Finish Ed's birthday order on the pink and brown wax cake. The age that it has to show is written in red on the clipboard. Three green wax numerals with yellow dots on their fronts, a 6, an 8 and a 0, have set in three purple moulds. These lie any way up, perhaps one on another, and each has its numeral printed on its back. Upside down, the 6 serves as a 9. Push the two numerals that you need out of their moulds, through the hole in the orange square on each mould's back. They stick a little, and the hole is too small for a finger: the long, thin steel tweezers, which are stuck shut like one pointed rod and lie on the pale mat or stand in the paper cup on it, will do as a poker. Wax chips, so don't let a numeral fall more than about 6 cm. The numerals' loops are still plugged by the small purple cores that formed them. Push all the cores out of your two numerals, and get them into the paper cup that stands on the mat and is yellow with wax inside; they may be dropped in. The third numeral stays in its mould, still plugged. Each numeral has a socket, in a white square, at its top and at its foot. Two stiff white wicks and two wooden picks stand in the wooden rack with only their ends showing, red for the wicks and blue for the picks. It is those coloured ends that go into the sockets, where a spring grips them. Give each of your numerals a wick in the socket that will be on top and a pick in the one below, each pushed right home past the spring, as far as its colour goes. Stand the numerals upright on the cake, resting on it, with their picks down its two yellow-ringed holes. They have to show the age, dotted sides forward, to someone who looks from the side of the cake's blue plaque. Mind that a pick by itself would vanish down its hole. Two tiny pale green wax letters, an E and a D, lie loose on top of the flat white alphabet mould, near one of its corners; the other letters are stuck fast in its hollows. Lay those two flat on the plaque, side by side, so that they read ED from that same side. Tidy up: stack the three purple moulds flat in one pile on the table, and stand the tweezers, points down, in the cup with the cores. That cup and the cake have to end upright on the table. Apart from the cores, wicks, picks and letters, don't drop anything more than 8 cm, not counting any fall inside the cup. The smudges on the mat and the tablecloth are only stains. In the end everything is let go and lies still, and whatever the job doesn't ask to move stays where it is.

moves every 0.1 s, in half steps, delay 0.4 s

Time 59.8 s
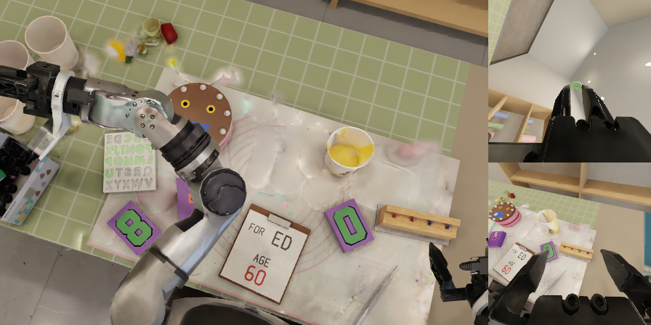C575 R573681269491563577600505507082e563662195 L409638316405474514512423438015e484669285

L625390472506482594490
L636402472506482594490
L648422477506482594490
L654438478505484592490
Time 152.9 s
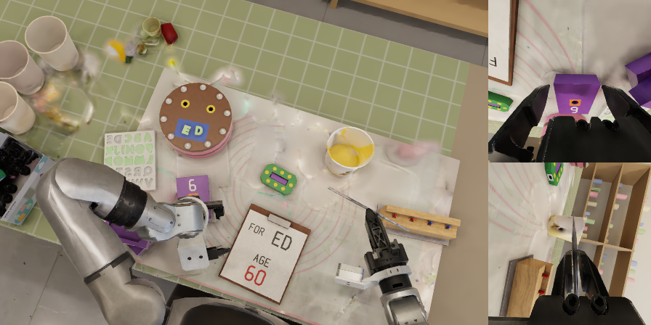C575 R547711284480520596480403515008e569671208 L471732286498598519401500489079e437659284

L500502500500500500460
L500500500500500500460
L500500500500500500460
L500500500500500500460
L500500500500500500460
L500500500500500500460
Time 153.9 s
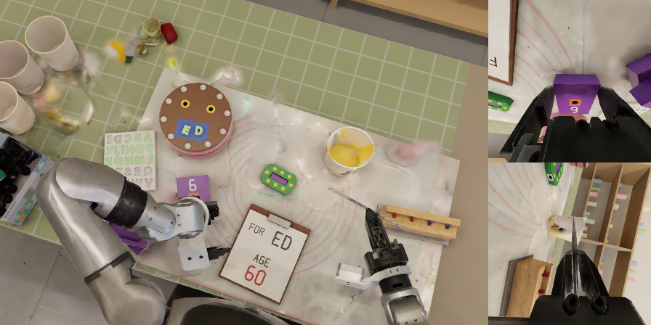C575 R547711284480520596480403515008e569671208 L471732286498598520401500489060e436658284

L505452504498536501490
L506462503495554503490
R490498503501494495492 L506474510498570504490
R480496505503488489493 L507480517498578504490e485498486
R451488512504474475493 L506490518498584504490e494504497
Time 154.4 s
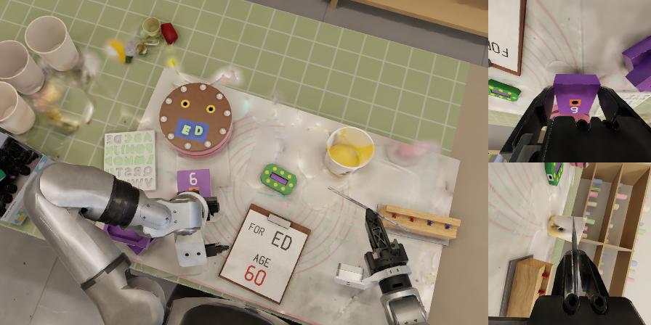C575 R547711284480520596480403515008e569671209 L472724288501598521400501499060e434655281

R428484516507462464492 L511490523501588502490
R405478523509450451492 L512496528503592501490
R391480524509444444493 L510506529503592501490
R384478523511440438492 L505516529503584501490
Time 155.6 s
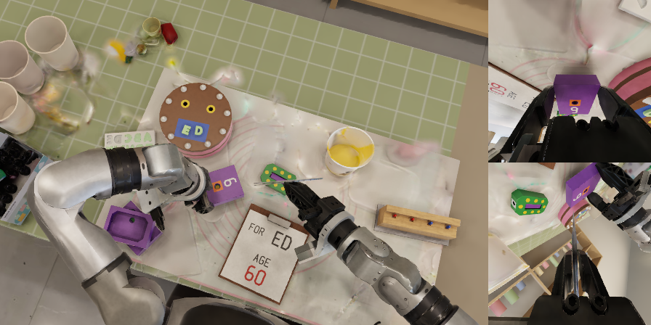C575 R508700295437539567426444463008e568675233 L475727295517599503472502596060e436656283

R452498516502472464493 L504494507
R473498513500484477493 L504494507
R483496510501490486493 L504494507
R492496507501498495493 L504494507
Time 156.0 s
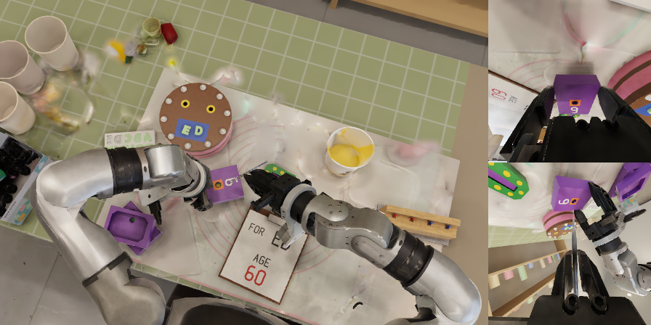C575 R493698298434555551427470439008e562671250 L475727297518598503476501597060e436657283

R493492504 L504494507
R494490506 L504494507
R493490504 L503496505
R493490504 L503496505
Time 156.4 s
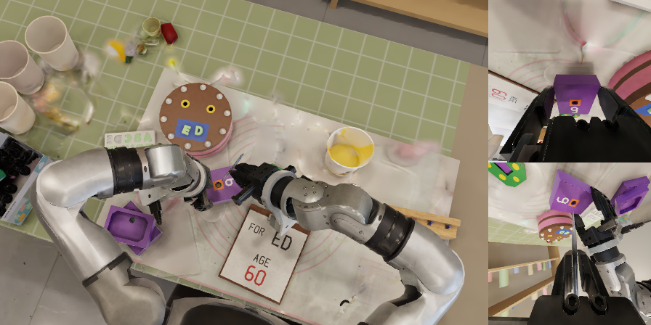C575 R490699299437563546429478433008e557667258 L475727297518598504476501597060e436657283

R495490503 L503496505
R496490505 L503496505
R494490506 L503496505
R496490505 L503496505
R495490503 L502496503
R495488503 L502496503
R496488505
R496490505
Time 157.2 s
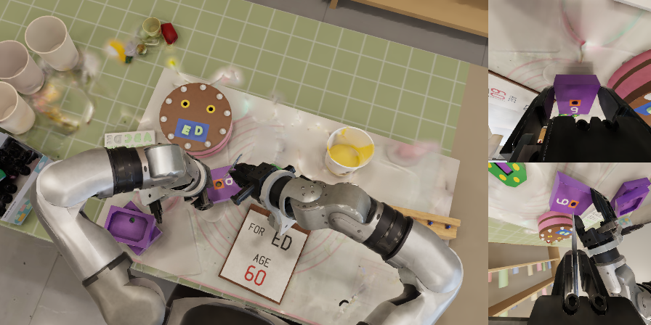C575 R490699299437563546429478433008e556667258 L476726297518598504476500597060e436657283

R496490505
R496488505
R496488505
R496490505
R496488505
R496488505
R496490505
R496488505
R496488505
R496488505
R496490505
R496488505
R496490505
R496490505
R495498503
R495504503 L500500500
R493508504
R495506503
R495504503
R497506502
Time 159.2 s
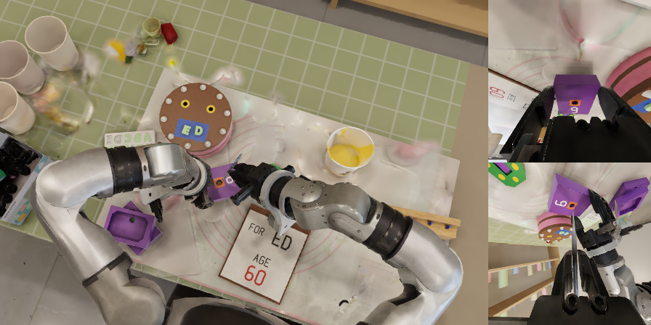C575 R490699299437563546429477434008e556667258 L476726298518598504476500597060e436657283

R495508503
R494508501
R494504501
R497500502
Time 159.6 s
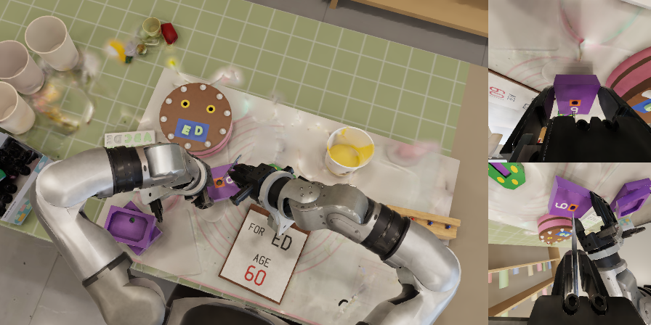C575 R490701299438563546428478434008e556669258 L476726298518598504476500597060e436657283

R495496503
R495496503
R497496502
R497496502
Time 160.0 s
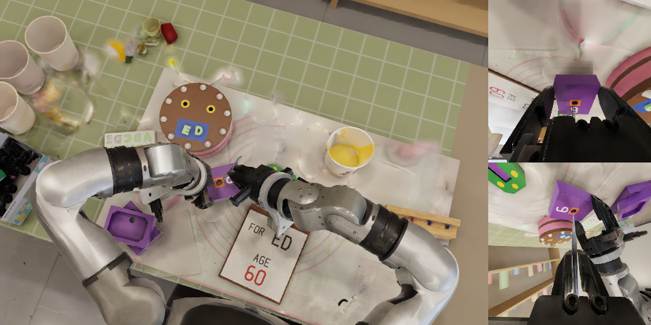C575 R490703299438563546428478434008e556670258 L476726298518598504476500597060e436657283

R497494502
R497494502
R497494502
R498496504
R498496504
R498494504
R497494502
R497496502
R497496502
R498494504
R497494502
R497496502
R497496502
R497494502
R497494502
R498496504
R498496504
R498494504
R497496502
R497496502
R497496502
R497494502
R498494504
R498496504
R497496502
R497496502
R497496502
R498494504
R498496504
R498496504
R497496502
R497496502
R497496502
R497496502
R499496503
R499496503
R499496503
R499496503
R499496503
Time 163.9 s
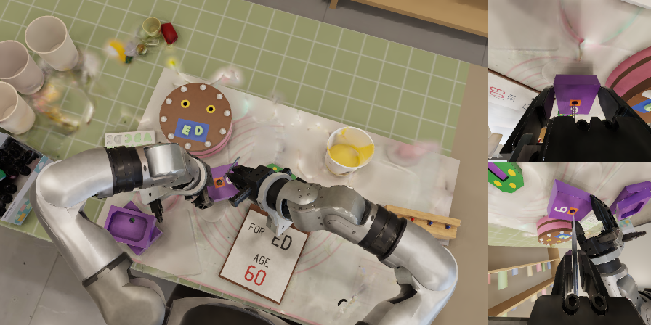C575 R489702299437562546429478433008e556670258 L476726298518598504476500597060e436657283

R499496503
R499496503
R498496501
R499496503
R499496503
R498496501
R498496501
R498496501
R498496501
R498496501
R498496501
R498496501
R498496501
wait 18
R500502500
R498506501
R497510499
R497514499
R499520498
R501518497
R503512498
R503508498
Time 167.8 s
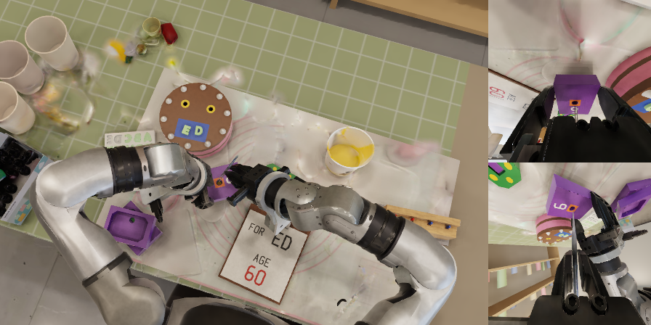C575 R488702300437561547429478433008e556670258 L476726298518598504476500597060e436657283

R503510498
R503508498
R503508498
R503508498
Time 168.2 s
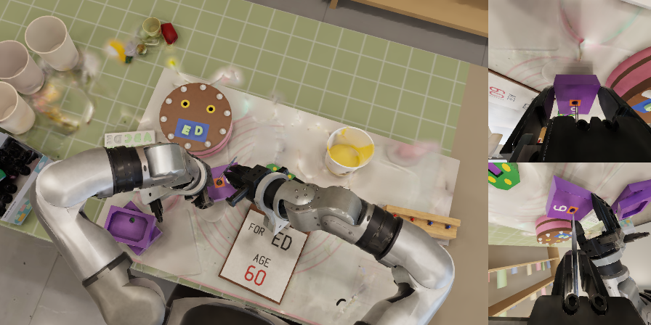C575 R488703300437562547429478433008e555671258 L476726298518598504476500597060e436657283

R503508498
R502510496
R502508496
R503508498
R503508498
R503508498
R502508496
R502508496
R502508496
R503510498
R503508498
R503508498
R502506499
R502506499
R502506499
R502506499
R501506497
R501504497
R501504497
R499514498
R496524498
R495530499
R495530499
R498522497
R499510498
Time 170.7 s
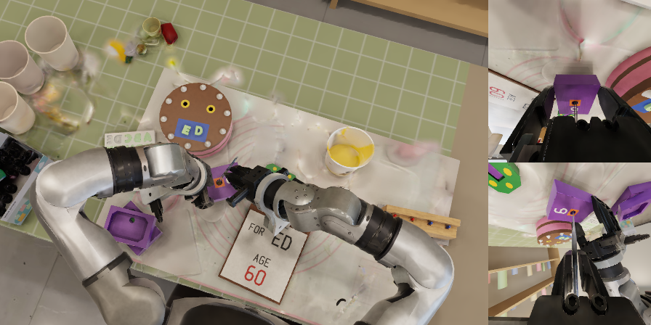C575 R488705300437562547429478433008e555672258 L476726298518598505476500597060e436657283

R503492498
R506478499
R509466499
R506460499
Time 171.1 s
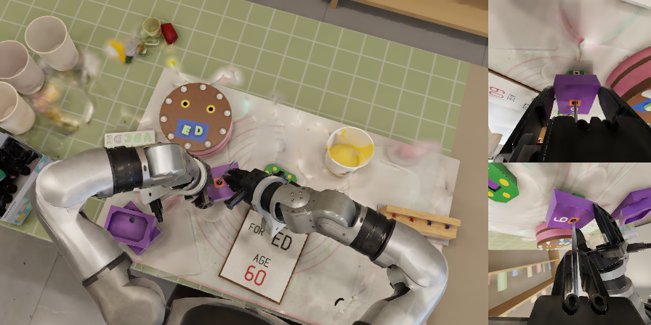C575 R487709300437562547429478433008e555674259 L476726298518598505476500597060e436657283

R508460498
R508460498
R506474499
R502488499
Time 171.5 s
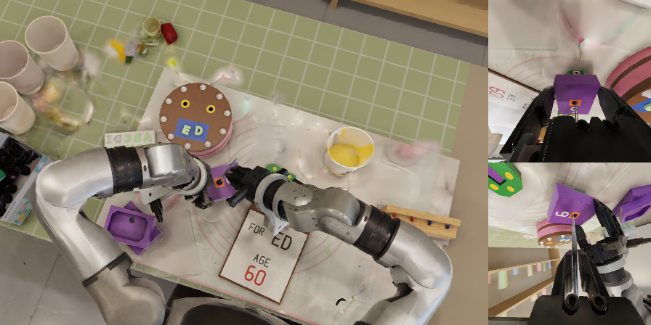C575 R489704300438562547429479433008e555671258 L476726298518598505476500597060e436657283

R502496499
R500496500
R500496500
hold
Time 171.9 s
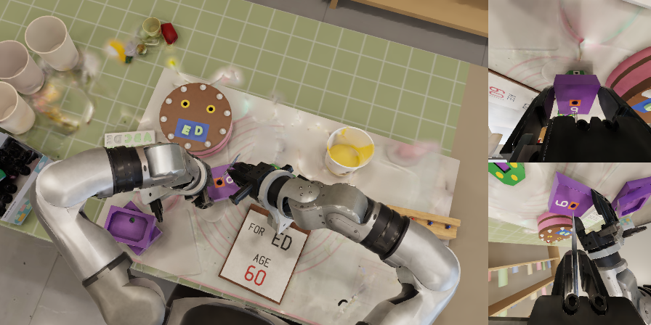C575 R490700300437562547429479433008e556668258 L476726298518598505476500597060e436657283

hold
hold
hold
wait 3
R505482501 L499496498
